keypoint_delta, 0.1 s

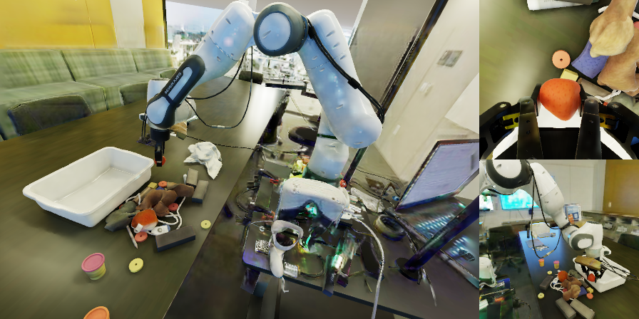R -276 502 709, -7 100 -3, 23 -1 -97, 45. Camera 634, 8 53 85, 99 -15 0

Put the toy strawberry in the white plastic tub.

R466485488514499465492500542
